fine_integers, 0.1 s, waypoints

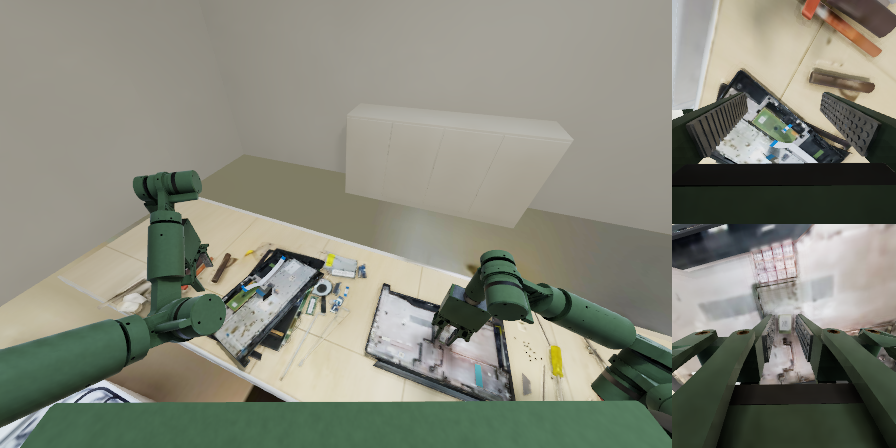R 393 -307 25, 0 0 -100, -52 -85 0, 26. L 547 431 107, 0 0 -100, 99 12 0, 84. Base. Camera 111 2 724, 75 1 -66, 0 -100 -1
39279,-30704,2468,-30236,8461,33,2638,54716,43117,10702,20856,23493,53,8426,0,0,0

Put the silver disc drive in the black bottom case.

39279,-30704,2868,-30240,8478,34,2880,54788,43073,10607,20869,23454,42,8518,0,0,-6
